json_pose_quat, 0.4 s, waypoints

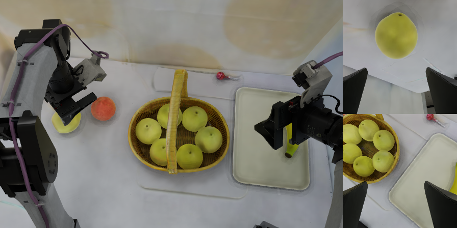R 263 -232 245, 64 51 -57, 50 -84 -19, 84. L 347 289 109, -5 5 -100, -76 -64 1, 87. Camera 3 4 864, 40 -2 -92, -1 -100 2
{"right": {"position": [0.263, -0.232, 0.245], "rotation": [0.202, -0.865, -0.193, -0.416], "gripper": 0.084}, "left": {"position": [0.347, 0.289, 0.109], "rotation": [0.013, -0.906, 0.421, 0.035], "gripper": 0.087}}

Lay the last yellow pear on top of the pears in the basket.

{"right": {"gripper": 0.085}, "left": {"position": [0.348, 0.290, 0.037], "rotation": [0.010, -0.906, 0.422, 0.034]}}
